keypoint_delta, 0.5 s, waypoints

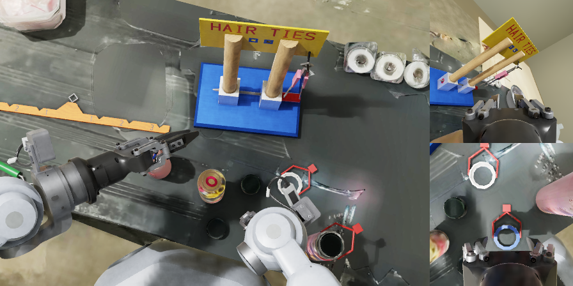R 99 1108 45, 3 100 3, 64 0 -77, 76. L -43 815 199, 82 34 45, 50 -81 -29, 29. Camera 1134, 0 98 22, 100 0 0

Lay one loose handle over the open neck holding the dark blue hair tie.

R499520501503500495498500503 L500500500502496499498504501
